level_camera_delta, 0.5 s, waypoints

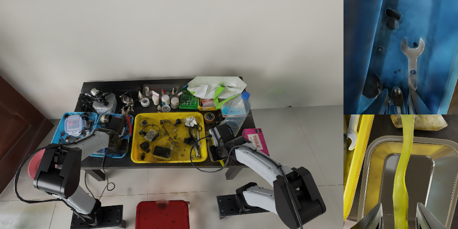R 191 877 356, -9 95 31, 96 -1 29, 34. L -282 910 387, -5 98 19, 100 5 4, 21. Camera 925, -2 84 55, 100 3 0

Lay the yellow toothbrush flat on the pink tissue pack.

R500501500500499500486 L495504500500498501486
